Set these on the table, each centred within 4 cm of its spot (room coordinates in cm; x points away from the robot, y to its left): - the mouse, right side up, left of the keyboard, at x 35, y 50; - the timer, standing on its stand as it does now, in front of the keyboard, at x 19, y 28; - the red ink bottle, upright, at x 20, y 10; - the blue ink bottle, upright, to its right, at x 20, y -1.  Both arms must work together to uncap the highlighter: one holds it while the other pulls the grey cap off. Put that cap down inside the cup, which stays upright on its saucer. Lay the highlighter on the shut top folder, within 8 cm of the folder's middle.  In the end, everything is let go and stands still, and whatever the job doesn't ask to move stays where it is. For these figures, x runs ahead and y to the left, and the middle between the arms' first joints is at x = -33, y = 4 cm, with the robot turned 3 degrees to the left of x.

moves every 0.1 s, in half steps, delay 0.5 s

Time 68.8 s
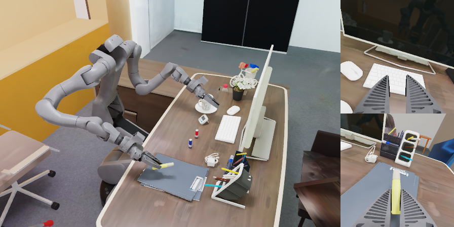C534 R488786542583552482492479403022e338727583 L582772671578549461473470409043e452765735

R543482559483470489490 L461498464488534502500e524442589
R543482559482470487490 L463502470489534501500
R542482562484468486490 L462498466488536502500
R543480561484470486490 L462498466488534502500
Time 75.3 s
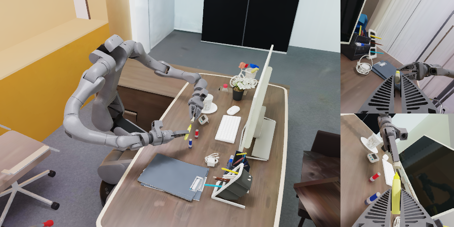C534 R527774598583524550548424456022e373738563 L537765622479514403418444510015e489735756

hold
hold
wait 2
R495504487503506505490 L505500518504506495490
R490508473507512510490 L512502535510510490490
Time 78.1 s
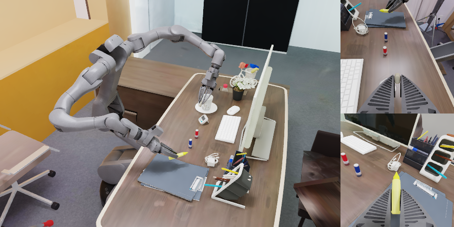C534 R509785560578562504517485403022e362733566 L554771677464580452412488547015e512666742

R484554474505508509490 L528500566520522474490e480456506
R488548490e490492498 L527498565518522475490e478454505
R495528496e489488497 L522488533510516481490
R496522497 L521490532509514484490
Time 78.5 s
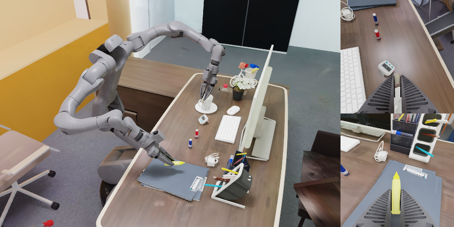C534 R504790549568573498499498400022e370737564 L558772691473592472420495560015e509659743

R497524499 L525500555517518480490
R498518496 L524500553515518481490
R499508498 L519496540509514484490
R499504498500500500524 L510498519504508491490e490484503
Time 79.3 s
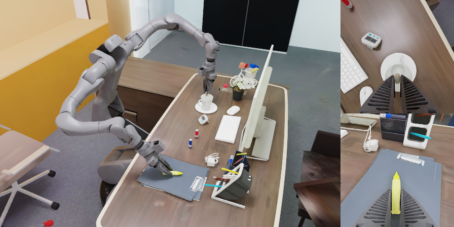C534 R502801545564576497494501400022e371736563 L567773715497600499438499578015e503648747

R499504498
R499504498
R499504498
R498502496
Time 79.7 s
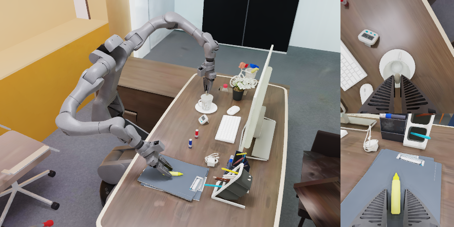C534 R502802545564576497493501400043e370736563 L568773716499600500440499580015e501647748

R489484497
R478466498
R463460506
R455458508
R459468508
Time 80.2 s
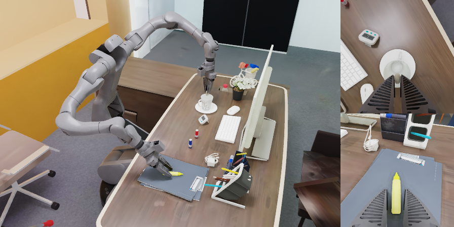C534 R502802545564576497494501400044e370736563 L568773716499600500440500580015e501647748

R464476508e477472492
R466476504e476464490
R471482502
R480484504
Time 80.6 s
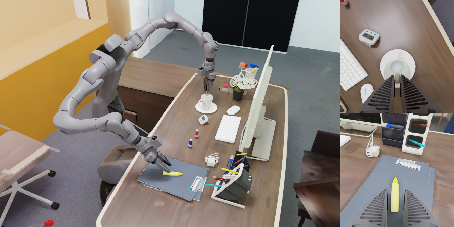C534 R500791544566575496493500400044e368734563 L568773716499600500440500580015e501647748

R481494503
R480498501e483472493
R480496501e480466492
R488498502
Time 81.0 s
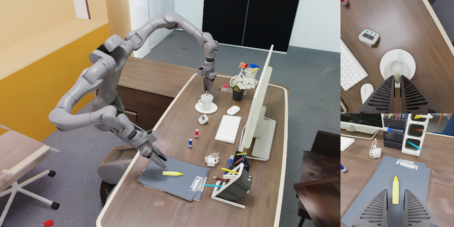C534 R494783545565576496493501400044e365730562 L568773716499600500440500580015e501647748

R491498500
R493494499
R489496501e487478498
R486498503e486474496
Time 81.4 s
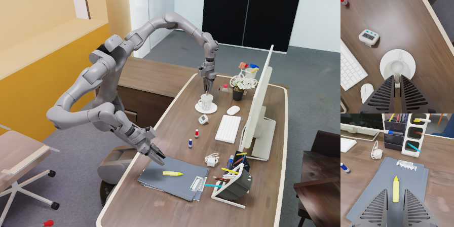C534 R492780545565576496494501400044e363727561 L568773716499600500440500580015e501647748

R490502503
R496502500
hold
hold
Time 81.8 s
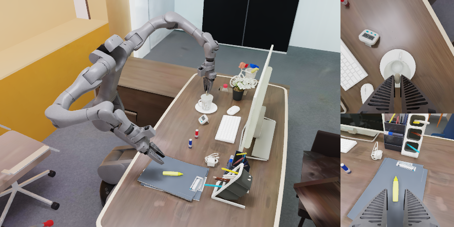C534 R491777545565576496493500400044e362725560 L568773716499600500440500580015e501647748

hold
L501518502
L503538501
L500548504
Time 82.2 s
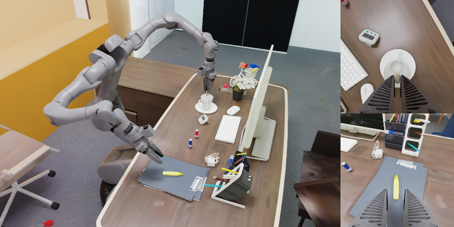C534 R489777545564577497494501400044e360722560 L568773716499600500440500580015e502647747

L498544505
L500542504
L500542504
L500542504
L499542503e511528503
L499542503e512530505
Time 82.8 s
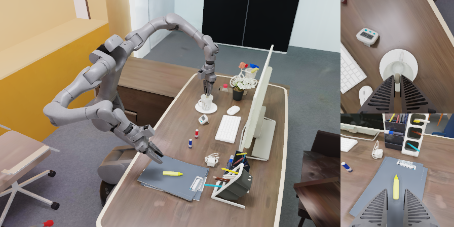C534 R489777545564577496494501400044e360722560 L568779716499600499440501580015e503649746

L493546508
L497544506
L500540504
L499526503
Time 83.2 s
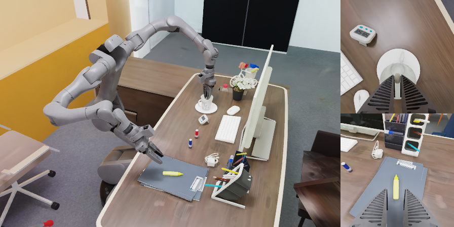C534 R489777545564577496494501400044e360722560 L569787715500600499440501580015e506653745

L499510503
hold
hold
L503502501502498499514
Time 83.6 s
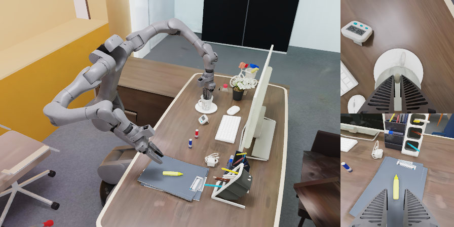C534 R489777545564577496494501400044e360722560 L568795716499600499440500580015e508657745

L503502501502498499506
hold
hold
hold
hold
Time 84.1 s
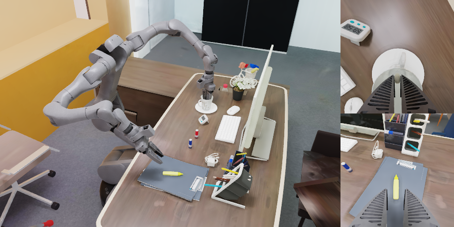C534 R489777545564577496494501400044e360722560 L568797716499600499440500580015e508659745

hold
hold
L498478501
L498456501
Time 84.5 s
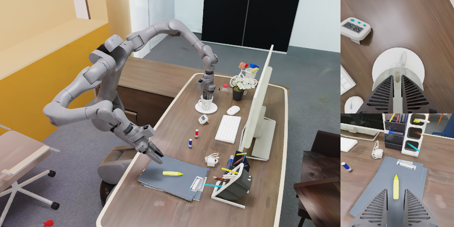C534 R489777545564577496494501400044e360722560 L569797716500600500439500579020e508659745

L504438498
L504432498
L501430497
L501430497
L501436497498502501525
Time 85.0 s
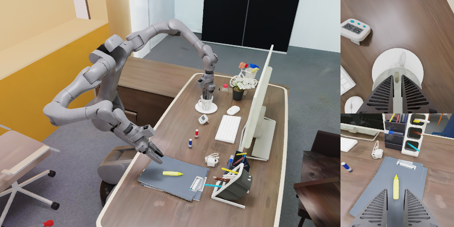C534 R489777545564577496494501400044e360722560 L568795716499600501439499579020e508657745

L501442497498502501525
L504464498497500499514
L504486498
hold
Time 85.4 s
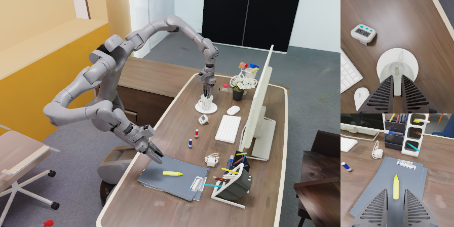C534 R489777545564577496494501400044e360722560 L568782716499600501439499579020e504652747

hold
hold
hold
hold
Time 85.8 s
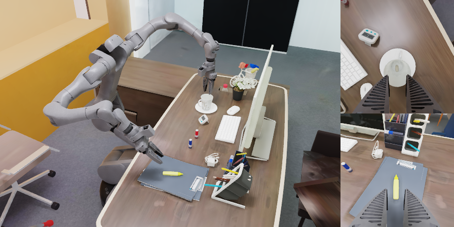C534 R489777545564577496494501400044e360722560 L569773716499600500439499580044e502648749

hold
hold
hold
hold
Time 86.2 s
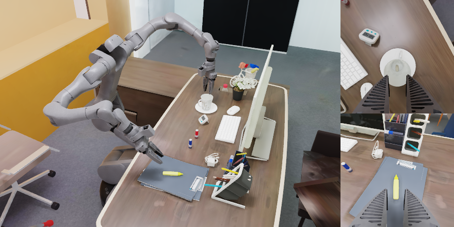C534 R489777545564577496494501400044e360722560 L569773716499600500439500580044e502648749

hold
hold
hold
hold
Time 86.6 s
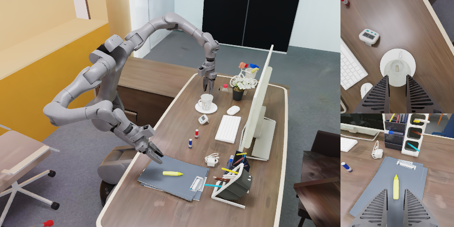C534 R489777545564577496494501400044e360722560 L568773716499600500439500580044e502648749

done
